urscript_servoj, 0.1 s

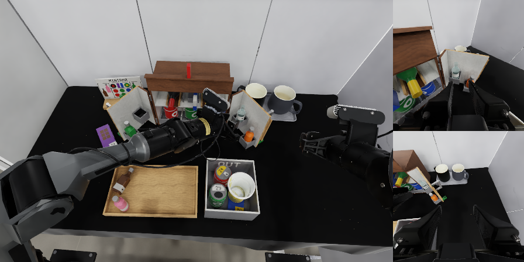R joints -6 56 -52 -2 45 3, 282 -340 235, 72 -7 -69, -12 -99 -2, 70. L joints -52 116 -90 16 5 -21, 394 -145 163, 58 -67 -47, -72 -68 9, 32. Camera 21 -49 638, 57 1 -82, 2 -100 0
servoj([-0.0964, 0.9840, -0.9003, -0.0350, 0.7799, 0.0471]) # right
rq_move(75) # right
servoj([-0.9013, 2.0169, -1.5657, 0.2879, 0.0938, -0.3674]) # left
rq_move(173) # left

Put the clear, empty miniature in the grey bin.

rq_move(73) # right
servoj([-0.9505, 2.0922, -1.7312, 0.8193, 0.2433, -0.8939]) # left
rq_move(171) # left
